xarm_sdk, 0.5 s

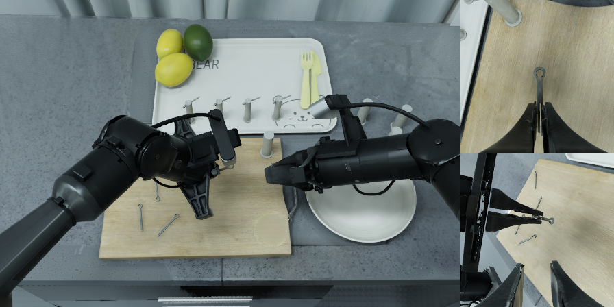R 300 -47 158, 14 83 -54, 55 -52 -65, 19. L 326 54 106, 33 -34 -88, -93 -28 -24, 3. Camera 5 11 705, 51 2 -86, 3 -100 -1
right.set_servo_cartesian([300.4, -46.8, 157.6, -129.6, -32.2, 14.1])
right.set_gripper_position(162)
left.set_servo_cartesian([326.2, 54.5, 105.9, -164.8, -24.4, -79.4])
left.set_gripper_position(26)

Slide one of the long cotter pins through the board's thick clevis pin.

right.set_servo_cartesian([288.2, -31.4, 163.6, -126.1, -30.9, 14.8])
right.set_gripper_position(158)
left.set_servo_cartesian([320.0, 35.6, 134.0, -149.2, -23.0, -106.2])
left.set_gripper_position(0)
